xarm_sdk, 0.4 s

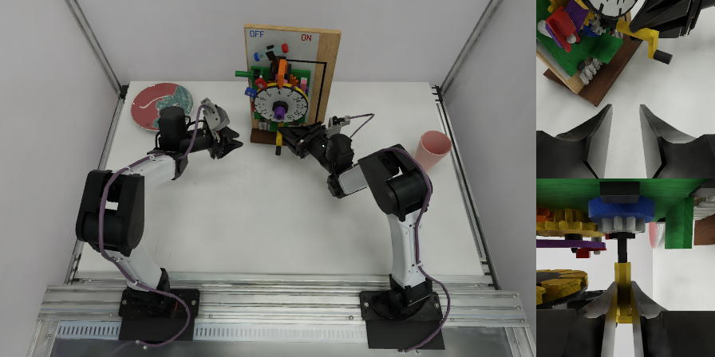R 456 -12 139, 76 65 -1, 0 -1 -100, 15. L 416 123 156, 43 -88 -22, -90 -41 -13, 30. Camera -169 18 962, 49 2 -87, 1 -100 -1
right.set_servo_cartesian([456.1, -11.7, 139.5, -90.5, -0.3, -49.5])
right.set_gripper_position(145)
left.set_servo_cartesian([416.4, 122.9, 156.2, -150.5, -75.3, -94.2])
left.set_gripper_position(279)

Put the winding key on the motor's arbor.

right.set_servo_cartesian([465.1, -10.5, 141.7, -89.7, -0.7, -49.2])
right.set_gripper_position(0)
left.set_servo_cartesian([416.4, 122.9, 156.2, -151.0, -75.3, -93.8])
left.set_gripper_position(283)
